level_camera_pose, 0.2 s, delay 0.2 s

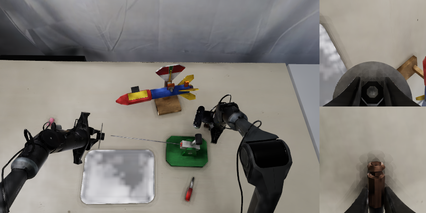R 261 908 411, 5 98 20, 24 -21 95, 17. L -187 789 315, 39 80 45, 16 -54 83, 23. Camera 926, 4 88 48, 100 -4 0
R565727353505598520524479595017 L453697329539580545516446583023

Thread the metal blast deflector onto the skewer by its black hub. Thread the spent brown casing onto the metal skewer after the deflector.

R565727353505598520524479595000 L455694329541579546516444582000
